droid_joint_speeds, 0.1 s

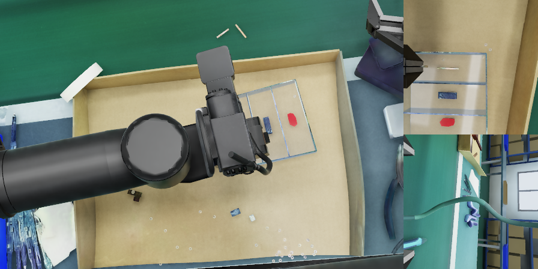R joints 17 -10 3 -106 -8 10 4, 464 -217 122, 95 16 -27, 17 -99 0, 107. L joints -49 38 -94 -115 133 -1 79, 253 52 51, 0 0 -100, 13 -99 0, 2. Camera 152 -16 854, 16 17 -97, -9 -98 -18

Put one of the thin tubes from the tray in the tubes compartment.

[0.00, 0.00, 0.00, 0.00, 0.00, 0.00, 0.00, 0.00, 0.04, -0.04, -0.05, 0.13, -0.05, 0.02, -0.10, 1.00]
